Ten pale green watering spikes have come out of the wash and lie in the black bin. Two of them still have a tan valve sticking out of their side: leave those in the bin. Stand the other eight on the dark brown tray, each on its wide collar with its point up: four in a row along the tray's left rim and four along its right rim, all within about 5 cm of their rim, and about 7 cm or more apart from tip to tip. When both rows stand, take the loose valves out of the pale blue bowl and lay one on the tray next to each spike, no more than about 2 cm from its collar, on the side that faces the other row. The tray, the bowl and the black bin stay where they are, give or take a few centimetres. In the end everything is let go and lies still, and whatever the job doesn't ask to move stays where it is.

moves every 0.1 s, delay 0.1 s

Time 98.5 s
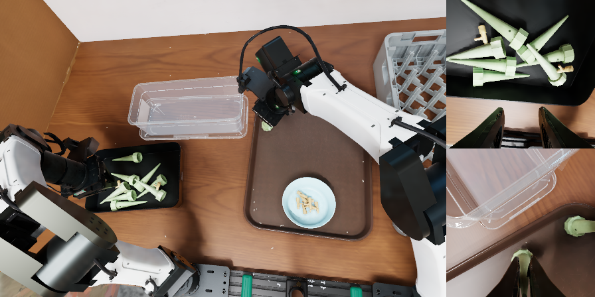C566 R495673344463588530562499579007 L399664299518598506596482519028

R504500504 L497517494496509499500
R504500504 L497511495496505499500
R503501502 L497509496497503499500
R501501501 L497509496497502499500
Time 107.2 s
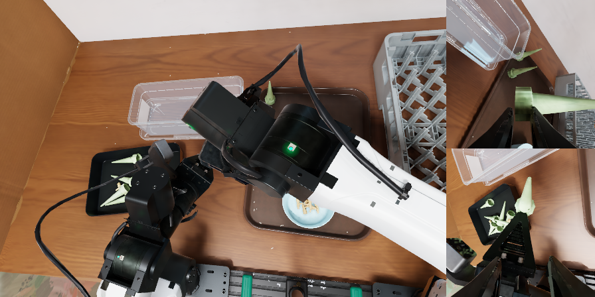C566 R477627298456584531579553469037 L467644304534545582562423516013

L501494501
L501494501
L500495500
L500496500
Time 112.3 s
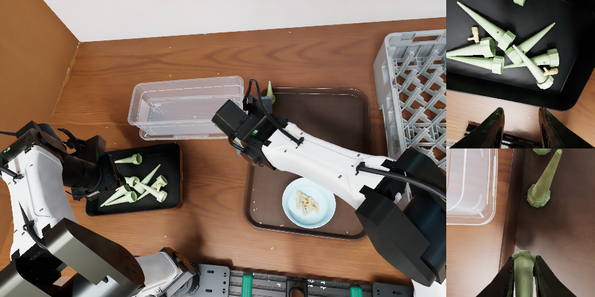C566 R494678328501588548600501497016 L403660297513599509594485529028

R509507498501500495490 L483533499496514495500
R507506498500500496490 L500524499498510497500
R504502500501500498504 L505517495497505497500
L508514492496502496500
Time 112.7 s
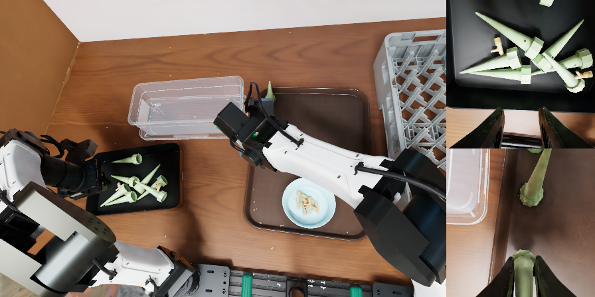C566 R496679328504588548600497497016 L397664298515599507597484519028

L508513492496501496500
R500500499500500500490 L507513492496500496500
L507512493496500496500
R499499500500500500504 L505510495496500496500
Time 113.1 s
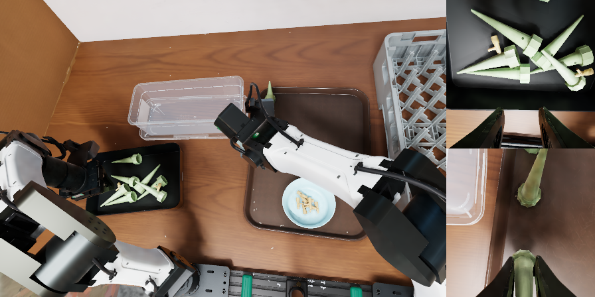C566 R497680328505587548600496497016 L398666297517598505597483518028

L503506497497500498500
L502503497
R500499500500500500490 L501501498
hold
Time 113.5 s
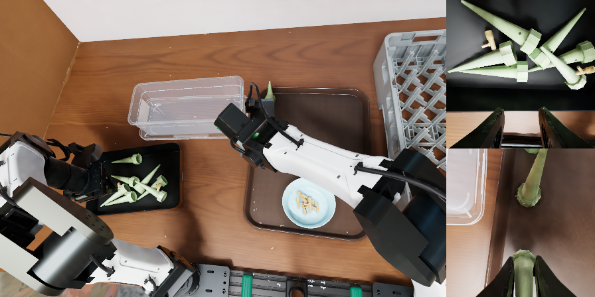C566 R497680328505587548600496497016 L399668297519598503596481518028

R500499500500500500504
hold
R495506500 L502509500
R490513500500499501490 L503518501501501500500
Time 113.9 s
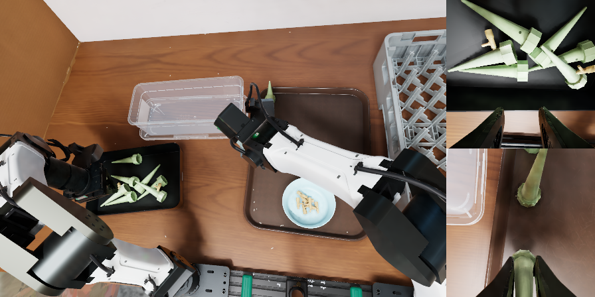C566 R497680328505587548600496497016 L399669296518598503597481518028

R489517501 L506525501
R489517499499499501504 L507527502
R491514498 L506518502
R493511498 L504508501
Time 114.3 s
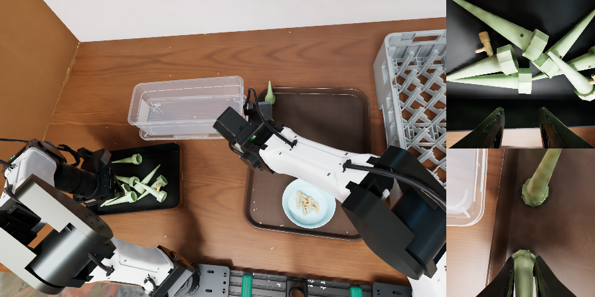C566 R495685329505588548600496497016 L400677296518598503597482517028

R494507498500499501490 L502501503
R495505497 L501501503
R496506496499499500504 L503511503
R497506496 L505522504
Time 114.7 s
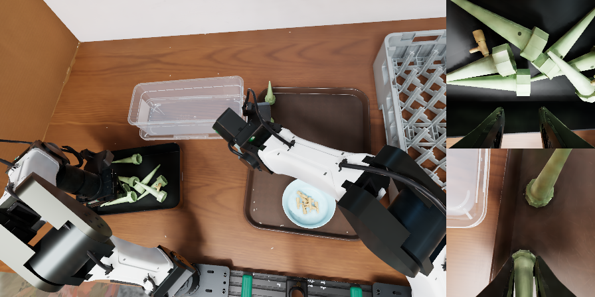C566 R495685329504587549600496498016 L400678297517598503597482517028

R497506496 L507523502
R496505496499499500490 L507520500
R497505497 L505510501
R499504498499500500504 L503504502
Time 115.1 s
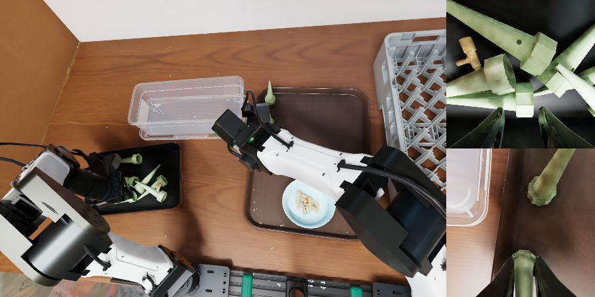C566 R494686329504587549600496498016 L401685296518598503597482516028

R499503498 L502501502
R499503498 L501501503
R499503498499500500526 L501501503500499499480
R499503498499500500526 L501501503500499499480
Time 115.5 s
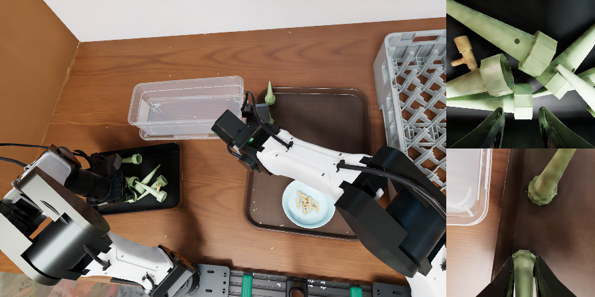C566 R494686329504587549600496498026 L402685296518598502597482516017

R500501499500500501515 L501501502500499499492
R500497501 L501501502500499499495
R500495501 L501501502501499499495
R499494502 L501501502500499499495
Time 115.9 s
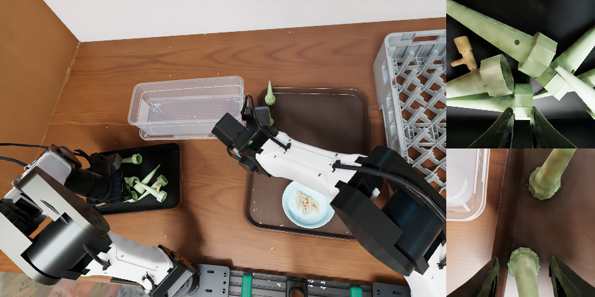C566 R494688328505588548600495499041 L402685297518598502597482517013

R499494502 L501501502501500499504
R500494502
R500494502
R500494502
R500494502
R500494501
R500495501
R500495501
